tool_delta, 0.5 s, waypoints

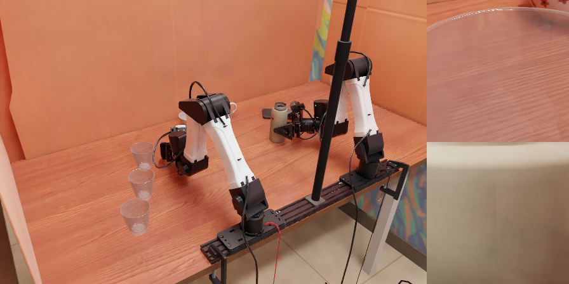R 267 711 1300, -94 15 29, 30 2 95, 91. L -139 738 1189, -19 23 95, 98 2 19, 91. Camera 782, 0 52 85, 100 0 0

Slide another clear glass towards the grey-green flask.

R500500500500500500501 L497505509499500497501
